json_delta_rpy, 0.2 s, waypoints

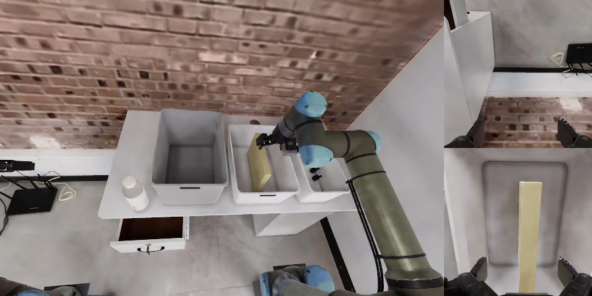R 463 -328 225, 25 0 -97, 1 100 0, 87. L 377 533 228, 49 0 -87, -1 100 -1, 88. Camera 0 -4 850, 58 -16 -80, -9 -99 13

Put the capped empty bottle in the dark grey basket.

{"right": {"position": {"x": -56.4, "y": -37.8, "z": 70.8}, "rotation": {"roll": 0.0, "pitch": -0.7, "yaw": -0.2}, "grip": 1.00}}
